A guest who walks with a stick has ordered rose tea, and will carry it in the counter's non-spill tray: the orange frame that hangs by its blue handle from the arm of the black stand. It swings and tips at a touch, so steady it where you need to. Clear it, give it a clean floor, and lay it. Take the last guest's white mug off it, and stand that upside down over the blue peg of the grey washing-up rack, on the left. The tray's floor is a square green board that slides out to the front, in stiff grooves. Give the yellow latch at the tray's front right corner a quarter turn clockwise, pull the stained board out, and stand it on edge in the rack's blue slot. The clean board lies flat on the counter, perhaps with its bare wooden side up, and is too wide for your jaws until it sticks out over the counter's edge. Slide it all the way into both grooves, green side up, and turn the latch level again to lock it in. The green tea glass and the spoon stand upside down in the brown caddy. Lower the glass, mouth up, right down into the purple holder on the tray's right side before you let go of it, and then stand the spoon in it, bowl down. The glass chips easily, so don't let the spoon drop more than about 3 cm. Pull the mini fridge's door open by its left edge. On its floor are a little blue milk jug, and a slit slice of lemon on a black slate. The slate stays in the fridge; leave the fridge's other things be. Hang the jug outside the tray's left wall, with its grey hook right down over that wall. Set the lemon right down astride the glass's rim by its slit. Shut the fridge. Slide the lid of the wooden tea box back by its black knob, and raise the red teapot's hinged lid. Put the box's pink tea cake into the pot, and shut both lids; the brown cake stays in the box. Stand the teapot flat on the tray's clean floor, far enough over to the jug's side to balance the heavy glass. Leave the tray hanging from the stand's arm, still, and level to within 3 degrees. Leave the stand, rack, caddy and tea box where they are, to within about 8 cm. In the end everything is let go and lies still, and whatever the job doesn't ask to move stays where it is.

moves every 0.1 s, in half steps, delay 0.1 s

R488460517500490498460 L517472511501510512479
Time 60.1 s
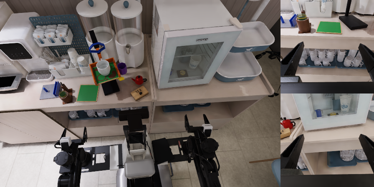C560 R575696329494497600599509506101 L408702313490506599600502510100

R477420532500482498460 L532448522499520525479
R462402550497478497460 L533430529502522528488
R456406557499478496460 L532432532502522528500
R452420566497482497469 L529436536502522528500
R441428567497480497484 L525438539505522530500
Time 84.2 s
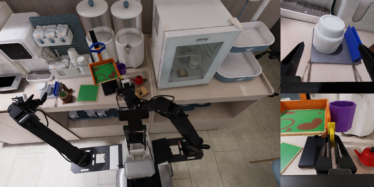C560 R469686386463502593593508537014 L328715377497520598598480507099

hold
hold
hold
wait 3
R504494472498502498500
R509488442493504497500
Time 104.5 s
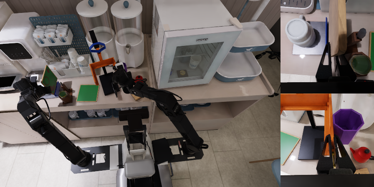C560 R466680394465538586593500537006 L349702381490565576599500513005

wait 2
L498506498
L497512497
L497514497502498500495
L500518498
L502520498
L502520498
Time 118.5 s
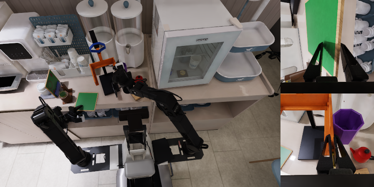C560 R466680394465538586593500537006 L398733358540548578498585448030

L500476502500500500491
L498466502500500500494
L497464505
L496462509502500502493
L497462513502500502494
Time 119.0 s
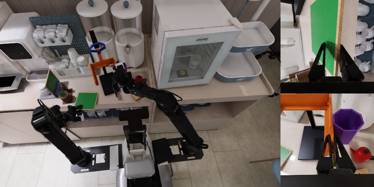C560 R466680394465538586593500537006 L399728358540550577500584446020

L497462515
L499464513
L497464515505500503494
L498464517505500503494
L498466519
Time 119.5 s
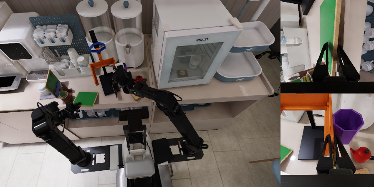C560 R466680394465538586593500537006 L399721360540549577499585447012

L500466518
L499476515502502502490
L500486508502502502490
L498498502500500500495
L500500500500500500495
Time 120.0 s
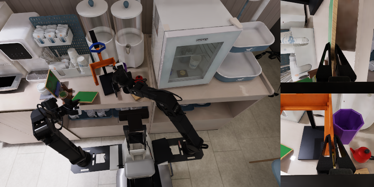C560 R466680394465538586593500537006 L398716363540548578498586448005

L500500500500500500495
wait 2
L504468499
L508436498500504500495
L541412489509516504495
L566402485518526508495
L577424478516526509495
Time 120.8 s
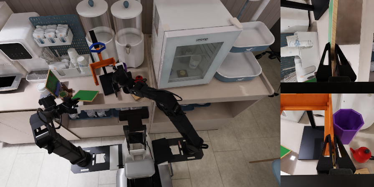C560 R466680394465538586593500537006 L403706361544548576495585448005

L569444478512522509495
L566458477510520510495
L542470486508512506495
L548484493507506511495
L560496494504504518495
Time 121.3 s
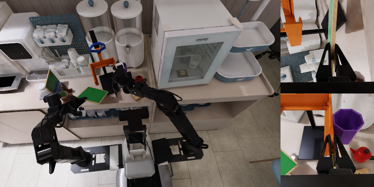C560 R466680394465538586593500537006 L418696356552547572482588455005

L582496490507510521495
L555498491505508513495
L556502493507502511495
L563508496509494514495
L582510492510498518495
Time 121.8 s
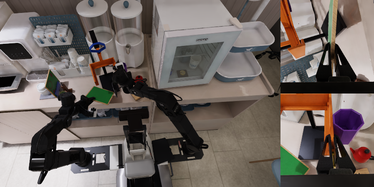C560 R466680394465538586593500537006 L431697356544552573470585458005

L560504492507502511495
L558496485511498504495
L562492482518488500495
L570492474518494500495
L564482465521492493495
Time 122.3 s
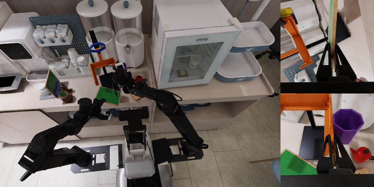C560 R466680394465538586593500537006 L446697353534547581466587464005

L559472460526486488495
L547480465518492490495
L544478467517492486495
L538470469525482482495
L542464468526482480495
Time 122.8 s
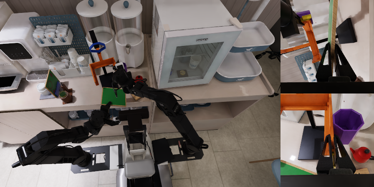C560 R466680394465538586593500537006 L456691346525528593479595477005

L537468473524482480495
L523470495523476483495
L515476511519472485495
L506488517512474491495
L504494516510478491495
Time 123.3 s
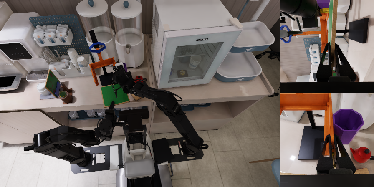C560 R466680394465538586593500537006 L461685344506507600496600493005

L503494512507484494495
L502496510505488495495
L502496508503490497495
L501494506503494495495
L501496504
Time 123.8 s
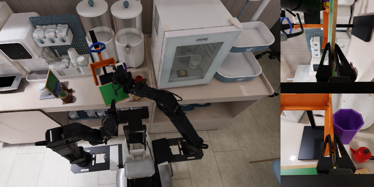C560 R466680394465538586593500537006 L462684346494503600500600497005

L500496502
L498496502
L498496502
hold
hold
hold
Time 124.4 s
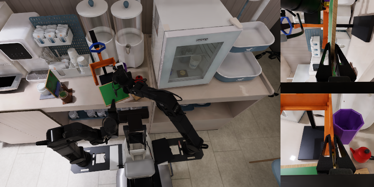C560 R466680394465538586593500537006 L462684346494502600500600498005

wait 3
L497504503500498500495
L493508506
L493508506502498500495
L492508510
L492508512
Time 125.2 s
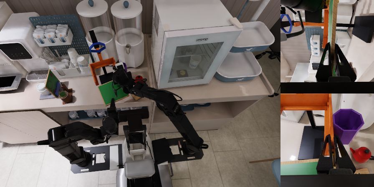C560 R466680394465538586593500537006 L461683348492501600503600499005

L493506514
L493504514
L494504510
L499504506497500505495
L503506505497500507495
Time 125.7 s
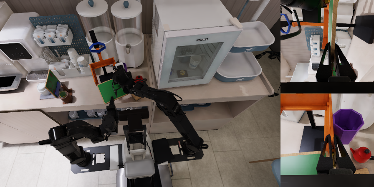C560 R466680394465538586593500537006 L459684351492501600502600499005

L506504507
L506502509498500502495
L504502507
L499500506
L499502506
